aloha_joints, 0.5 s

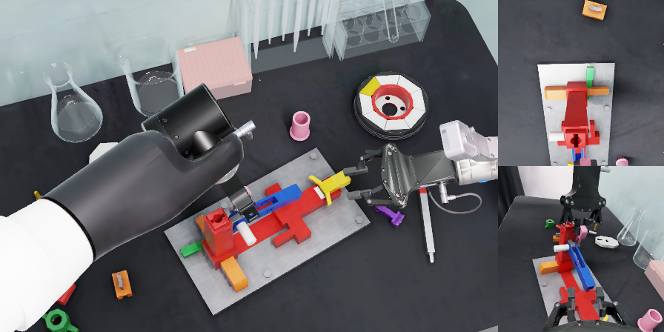R joints 72 53 -106 -64 72 -36 58, 472 -156 157, 14 96 -25, 98 -10 17, 26. L joints -103 14 114 -70 107 -54 32, 488 10 164, 6 -20 -98, 95 31 -1, 13. Camera 93 86 1089, 42 -10 -90, -23 -97 0
[-1.790, 0.239, 1.993, -1.229, 1.864, -0.942, 0.566, 0.18, 1.262, 0.930, -1.848, -1.109, 1.263, -0.637, 1.005, 0.38]

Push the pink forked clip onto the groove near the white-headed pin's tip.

[-1.782, 0.238, 1.997, -1.226, 1.867, -0.938, 0.560, 0.00, 1.262, 0.930, -1.848, -1.109, 1.263, -0.637, 1.005, 0.36]
